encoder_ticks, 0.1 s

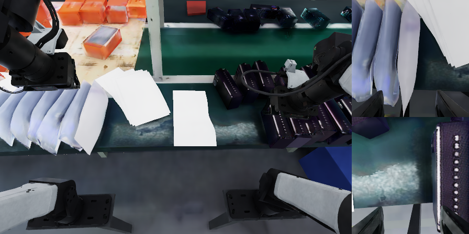R joints -20 64 53 -63 -10 -11, 219 -309 133, 32 8 -95, -11 -99 -12, 54. L joints -7 65 74 -75 -4 -9, 239 244 233, 42 3 -91, 5 -100 0, 49. Camera -83 -3 549, 57 -4 -82, -4 -100 2
1819,2777,2648,1334,1931,1922,54,1971,2785,2891,1195,2000,1949,49

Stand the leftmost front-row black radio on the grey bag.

1763,2796,2644,1374,1955,1846,54,1971,2785,2891,1195,2000,1949,50
